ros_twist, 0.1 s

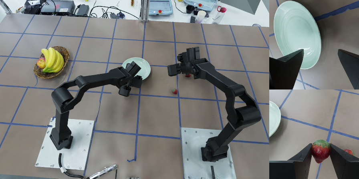R 461 -221 128, 61 20 -77, 31 -95 0, 25. L 386 66 65, 52 -12 -84, -82 22 -54, 59. Camera -101 3 853, 47 3 -88, 8 -100 1

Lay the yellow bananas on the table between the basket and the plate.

right_twist: {linear: {x: 0.000, y: 0.000, z: 0.000}, angular: {x: 0.00, y: 0.00, z: 0.00}}
right_gripper: {position: 0.019}
left_twist: {linear: {x: 0.083, y: 0.091, z: 0.020}, angular: {x: -0.17, y: 0.07, z: 0.48}}
left_gripper: {position: 0.058}
